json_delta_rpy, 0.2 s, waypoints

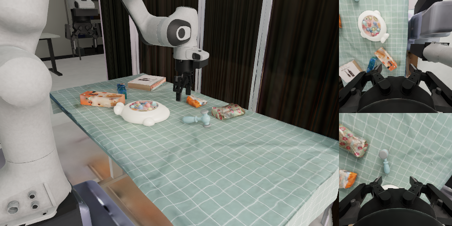R 570 -146 142, -1 0 -100, -90 -43 1, 85. L 326 251 314, 0 1 -100, -100 -2 0, 85. Camera -32 -860 474, 55 74 -40, 80 -60 0

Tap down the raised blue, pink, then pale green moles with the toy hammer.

{"right": {"position": {"x": 14.1, "y": 4.2, "z": -7.0}, "rotation": {"roll": -0.2, "pitch": -0.3, "yaw": 1.4}}}
